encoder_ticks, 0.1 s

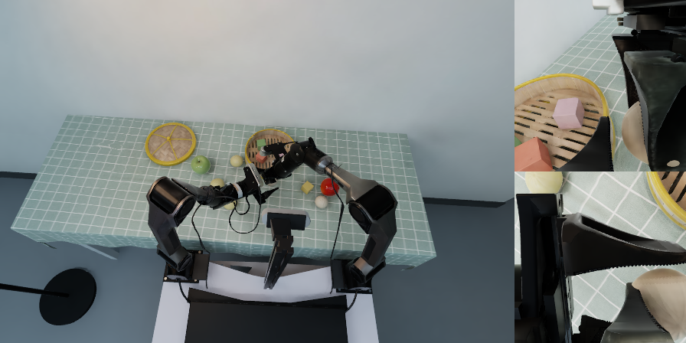R joints 36 108 -81 20 55 -2, 295 6 130, 3 38 -92, 51 -80 -32, 42. L joints -33 99 -29 31 -51 1, 289 10 127, 51 -80 -32, -86 -46 -22, 69. Camera -168 43 1024, 48 2 -88, 6 -100 1
2463,3274,1130,2274,2669,2025,42,1667,3176,1722,2401,1465,2065,69

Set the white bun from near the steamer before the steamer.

2463,3274,1130,2274,2669,2025,37,1663,3184,1715,2390,1466,2071,61
